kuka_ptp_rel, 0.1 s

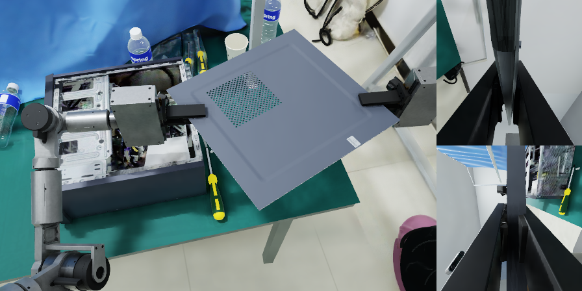R joints 124 -67 -55 -49 104 111 7, 449 -315 299, 0 100 -1, -3 -1 -100, 8. L joints 36 113 -123 -78 -64 89 -28, 450 31 297, 0 -100 0, 3 0 100, 8. Camera -12 31 916, 53 -4 -85, -9 -100 0

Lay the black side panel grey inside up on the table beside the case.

R: PTP_REL {A1 -0.12, A2 0.05, A3 -0.02, A4 0.09, A5 0.07, A6 -0.14, A7 4.77}
R: GRIP(0.0)
L: PTP_REL {A1 -0.13, A2 0.13, A3 -0.14, A4 0.05, A5 0.24, A6 -0.02, A7 -4.88}
L: GRIP(0.0)
